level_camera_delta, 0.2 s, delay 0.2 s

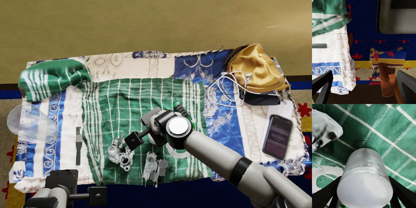R 48 829 216, 1 100 0, -56 1 83, 58. L -187 727 9, 1 100 -1, 6 -1 -100, 86. Camera 881, 5 93 36, 100 -5 0

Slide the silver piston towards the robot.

R500501501500501501483 L500500500500500500501
